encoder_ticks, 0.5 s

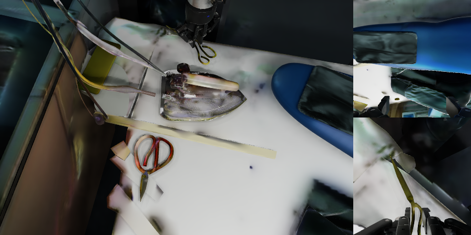R joints 80 -92 140 -138 -90 -67, 362 -233 44, -1 0 -100, -85 53 0, 22. L joints 73 -127 111 -102 -82 -15, 370 368 436, 48 0 -88, 0 100 0, 88. Camera 948 -15 862, -38 -17 -91, -47 88 3
2963,1002,3645,477,1022,1281,22,2879,608,3314,887,1114,1876,88

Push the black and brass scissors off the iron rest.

3111,1080,3632,409,1025,1083,0,2879,608,3314,887,1114,1876,88
